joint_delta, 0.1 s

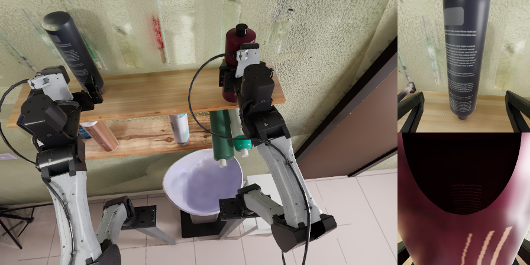R joints 14 56 74 -22 14 0, 326 -190 447, 100 0 -9, 1 -100 2, 77. L joints 11 48 70 -22 6 0, 291 273 456, 100 10 -2, 10 -100 1, 97. Camera -159 -43 884, 51 -3 -86, -9 -100 -2

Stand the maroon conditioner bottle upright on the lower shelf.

R728422517471689510459 L500500500500500500501
